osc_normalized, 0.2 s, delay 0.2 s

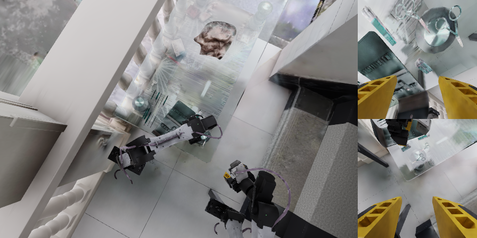R 224 -186 193, 27 49 -83, 87 -50 -1, 53. L 309 62 69, -2 3 -100, -67 -75 -1, 71. Camera 226 88 1043, 12 6 -99, 46 -89 0

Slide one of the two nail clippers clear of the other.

[0.000, 0.000, 0.000, 0.000, 0.000, 0.000, -0.11, -0.004, -0.011, -0.093, -0.020, -0.003, -0.344, -0.53]
